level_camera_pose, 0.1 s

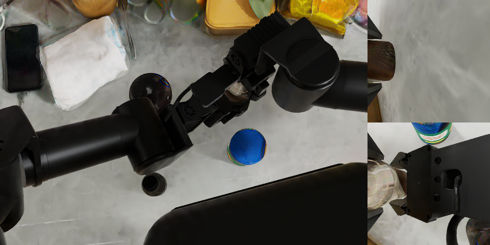R 124 801 232, 0 100 0, -59 0 81, 65. L 118 869 228, 63 63 47, -59 -1 81, 61. Camera 899, 0 98 17, 100 0 0
R531700308500600500441500581065 L530717307563563547441499581061

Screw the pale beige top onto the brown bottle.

R531701308500600500457500590024 L529717307562563547441499580020
